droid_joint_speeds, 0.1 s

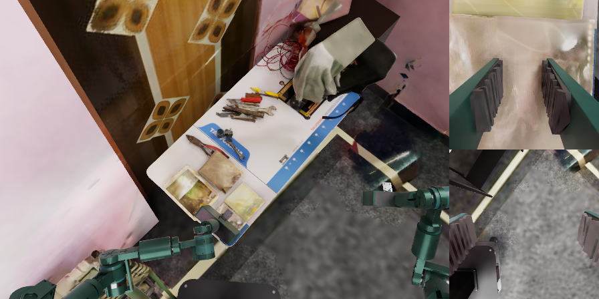R joints -76 61 114 -121 30 127 9, 443 -453 232, 26 0 -97, -1 -100 0, 80. L joints 52 95 -24 -67 -18 71 -42, 387 37 34, 31 -25 -92, -61 -79 1, 30. Camera 71 48 1430, 40 1 -92, 6 -100 2

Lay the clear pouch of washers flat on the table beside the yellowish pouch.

[0.00, 0.00, 0.00, 0.00, 0.00, 0.00, 0.00, 0.00, 0.01, 0.00, 0.02, 0.07, -0.01, -0.08, 0.02, 1.00]
